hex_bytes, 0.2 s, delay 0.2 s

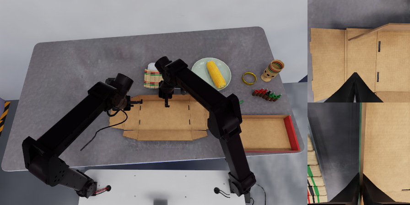R -8 815 395, -27 96 0, -2 0 -100, 2. L -168 754 323, 1 96 27, 100 0 -1, 0. Camera 878, -5 91 41, 100 5 0

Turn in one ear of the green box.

804805802800800800FFF800800800800800800FFF
